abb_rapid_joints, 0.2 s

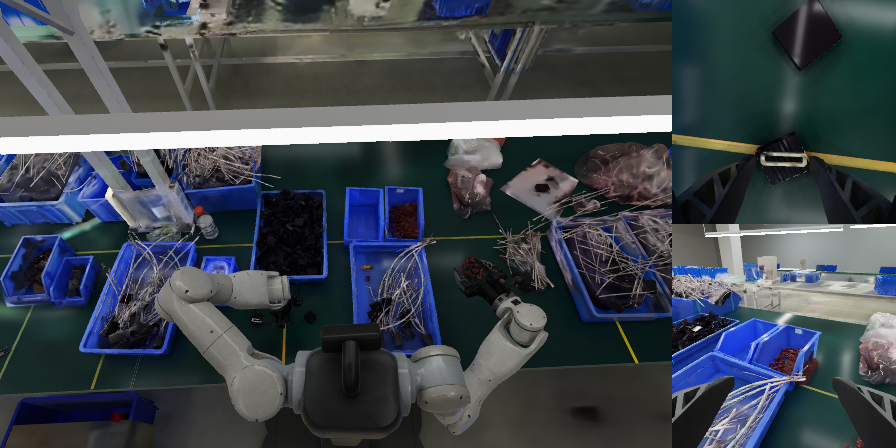R joints -97 -73 149 -119 -1 40 82, 359 -401 275, 88 37 -28, 39 -92 1, 82. L joints 155 47 -115 -115 -61 37 -16, 315 221 24, 0 -1 -100, -99 -12 0, 45. Camera -157 36 1321, 56 -2 -83, -4 -100 -1
T_ROB_R: MoveAbsJ [-97.1,-73.1,149.5,-118.9,-0.5,39.9,82.3], vmax, fine, tool0;
T_ROB_R: g_MoveTo 82.4;
T_ROB_L: MoveAbsJ [154.6,47.2,-115.4,-114.7,-61.5,37.3,-16.2], vmax, fine, tool0;
T_ROB_L: g_MoveTo 45.4;

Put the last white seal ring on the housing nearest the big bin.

T_ROB_L: MoveAbsJ [151.5,46.3,-114.5,-115.5,-60.7,37.3,-18.7], vmax, fine, tool0;
T_ROB_L: g_MoveTo 44.8;
